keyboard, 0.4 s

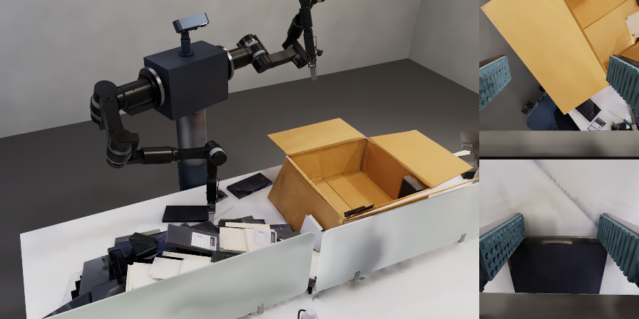R -122 1332 1522, -3 100 -1, 0 -1 -100, 68. L 341 864 1923, 20 96 -22, -17 -19 -97, 84. Camera 1344, 0 56 83, 100 0 0

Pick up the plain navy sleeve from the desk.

R> a23 r1 w5 j1 z2
